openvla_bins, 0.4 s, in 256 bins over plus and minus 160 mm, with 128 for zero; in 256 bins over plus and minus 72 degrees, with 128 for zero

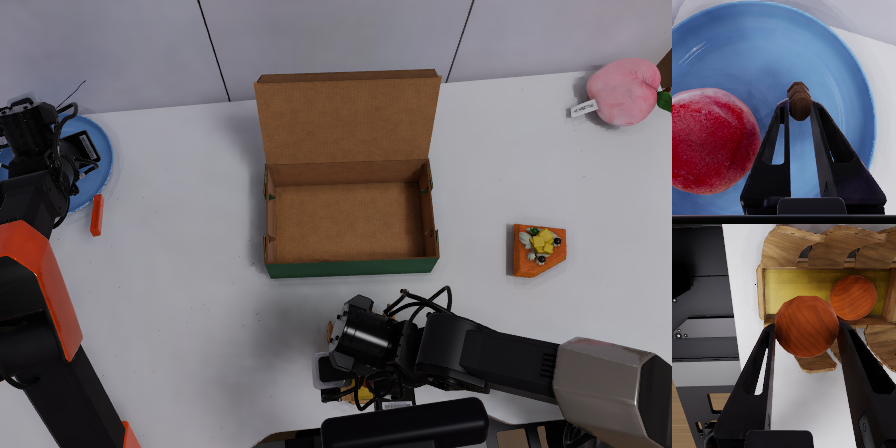R 50 206 760, -25 35 90, -9 -94 34, 37. L -443 -128 901, -30 -37 88, 91 -39 15, 13. Camera 870, 0 -34 -94

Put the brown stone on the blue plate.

126 135 144 130 145 122 71 131 138 143 127 126 121 0
